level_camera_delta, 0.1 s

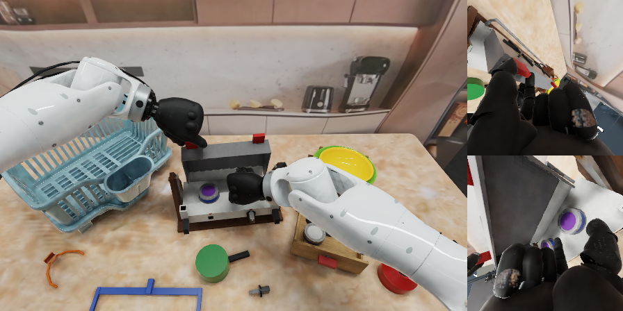R 38 563 433, 19 80 57, 98 -10 -18, 62, tips -24 -116 191, -19 -184 191, -10 -140 106, 3 -137 95, 18 -130 87. L -110 427 469, -1 99 15, 99 0 11, 27, tips -4 134 182, -3 174 179, -15 141 92, 4 140 85, 17 139 82. Camera 692, -1 71 70, 100 1 0

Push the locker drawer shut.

R506502462500502501503t501499500i500501500 L500500500500500500473t500500500i500500500
